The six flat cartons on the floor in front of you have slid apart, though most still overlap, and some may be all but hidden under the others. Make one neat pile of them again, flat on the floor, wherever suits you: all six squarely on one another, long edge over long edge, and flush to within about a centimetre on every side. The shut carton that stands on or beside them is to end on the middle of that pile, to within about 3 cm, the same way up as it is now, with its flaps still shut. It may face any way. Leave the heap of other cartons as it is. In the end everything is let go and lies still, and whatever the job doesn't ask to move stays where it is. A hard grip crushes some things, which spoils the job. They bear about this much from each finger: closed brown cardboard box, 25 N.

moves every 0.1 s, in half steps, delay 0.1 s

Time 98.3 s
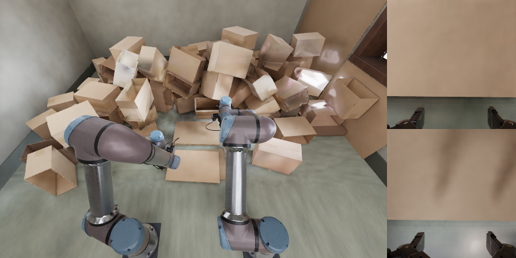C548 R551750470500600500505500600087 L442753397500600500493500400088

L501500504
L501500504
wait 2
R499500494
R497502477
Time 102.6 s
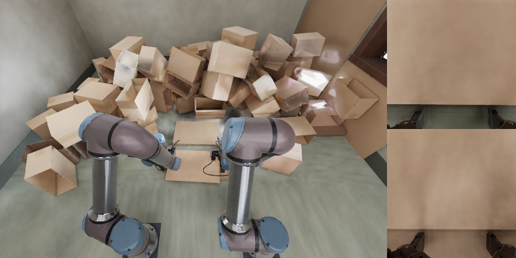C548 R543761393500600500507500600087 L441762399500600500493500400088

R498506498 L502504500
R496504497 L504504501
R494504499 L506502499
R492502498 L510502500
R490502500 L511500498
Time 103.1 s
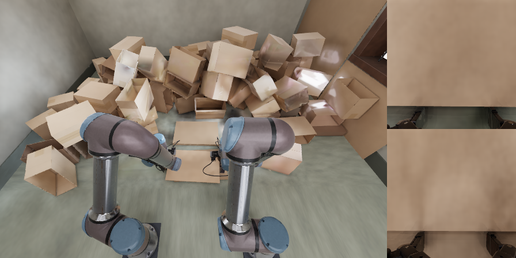C548 R543762392500600500507500600087 L442763399500600500493500400088

R489502502 L511500498
R489502502 L511500498
R492502500 L508500500
R492502500 L508500500
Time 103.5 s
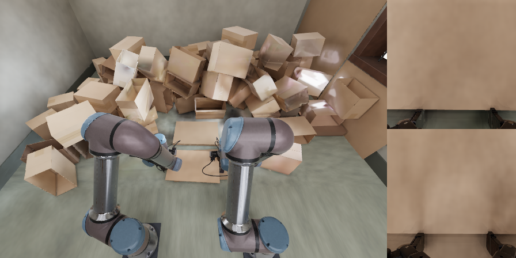C548 R542762393500600500507500600087 L443763399500600500493500400088

R492496500 L508492500
R492488500 L506486499
R492476500 L506474499
R492466500 L508464500
R494456501 L508454500
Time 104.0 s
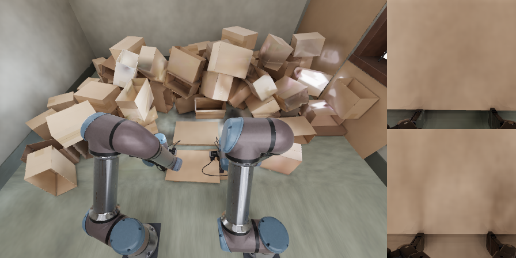C548 R542761392501600499508501600087 L443762399499600499494499400088

R494460501 L508458500
R494460501 L508458500
R494462501 L508458500
R492470500 L508468500
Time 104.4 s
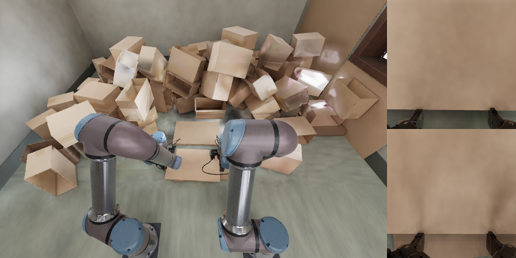C548 R542756393501600499508501600087 L443758399499600499494499400088

R492480500 L508476500
R494488501 L508484500
R494492501 L508490500
R494496501 L508492500
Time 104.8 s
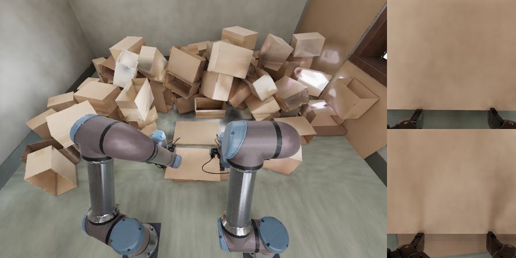C548 R542754392501600499508501600087 L443755399499600499494499400088

R494496501 L508494500
R494498501 L508494500
R494498501 L508496500
R494498501 L508496500
R494498501 L508496500
R494498501 L508496500
R494498501 L508496500
R494498501 L508496500
R494498501 L508496500
R494498501 L508496500
R494498511 L508496510
R494500521 L509496518
R496500532 L510496531
R496500540 L510498539
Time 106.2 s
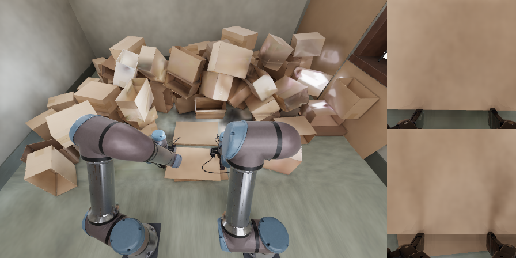C548 R542753394501600499507500600087 L443755400499600500494500400088

R497500546 L511498545
R496500548 L513498548
R496500550 L513498548
R496502550 L513498548
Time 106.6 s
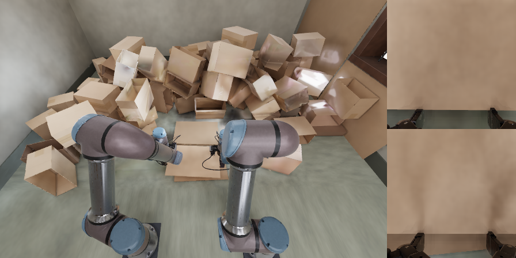C548 R543753399501600499507500600087 L443755406499600500494500400088

R496502550 L513498548
R496502550 L513496548
R496500550 L511496547
R496500550 L511498547
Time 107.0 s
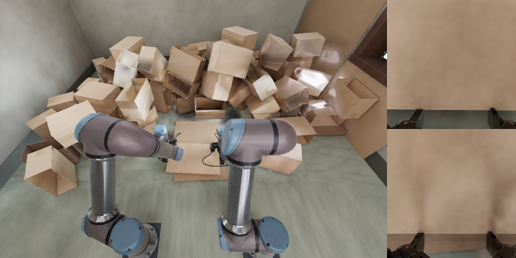C548 R543753404501600499507501600087 L444755411499600500494500400088

R496500550 L511498547
R496500550 L511498547
R496500550 L511498547
R496500550 L513498548
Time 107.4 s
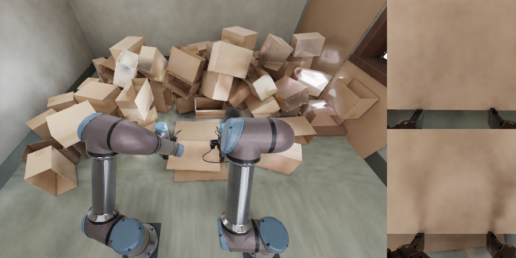C548 R544753410501600499507501600087 L444754417499600500494500400088

R496500550 L513498548
R496502550 L513498548
R496502550 L513498548
R496502550502498502500 L513498548
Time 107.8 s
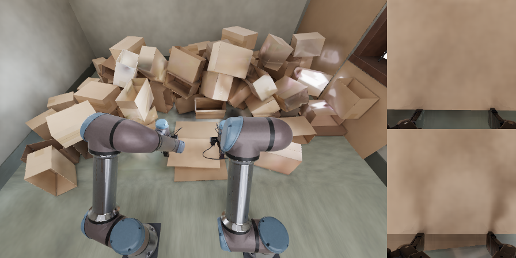C548 R544753416501600499507501600087 L445754422499600500494500400088

R496500550 L511498547
R496500550 L511498547
R495500552 L511498547
R504502550 L503500547
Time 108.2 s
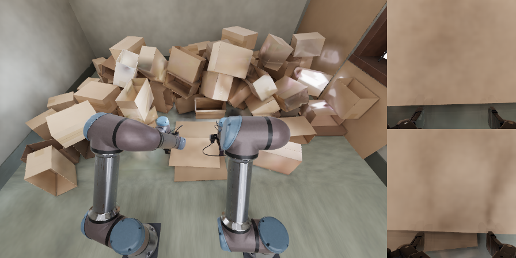C548 R544753422500600500507500600087 L446754428500600500493500400088

R504502550 L501500547
R504502550 L501500545
R504502550 L501500545
R504502550 L501500547
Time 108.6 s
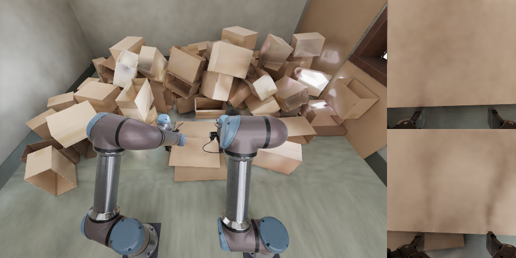C548 R544753428500600500507500600087 L447754434500600500493500400088

R504502550 L503500547
R504502550 L503500547
R506502550 L503500547
R506502550 L501500547
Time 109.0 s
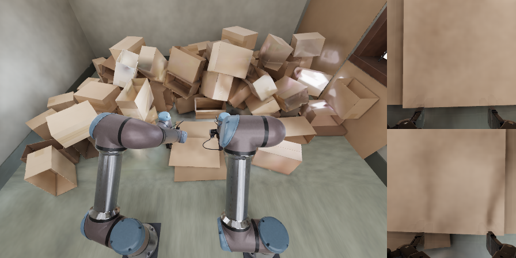C548 R544753434500600500507500600087 L448754440500600500493500400088

R506502548 L501498547
R506502548 L501498547
R505502548 L501498547
R505502548 L501500547
